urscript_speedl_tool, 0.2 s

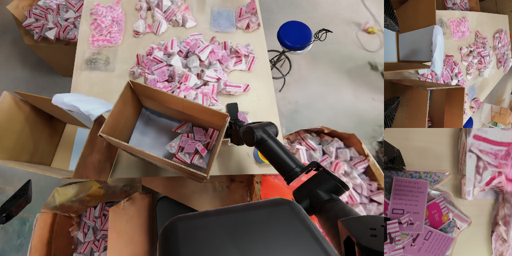R 170 996 312, -7 92 38, 99 2 14, 49. L -422 494 47, 20 59 78, 97 0 -26, 95. Camera 1030, 0 95 30, 100 0 0

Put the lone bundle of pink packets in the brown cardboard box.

speedl(in_tool([0.124, 0.018, -0.200, -0.01, 0.03, -0.06]), a=5) # right
rq_move(240) # right
speedl(in_tool([0.000, 0.000, 0.000, 0.00, 0.00, 0.00]), a=5) # left
rq_move(0) # left
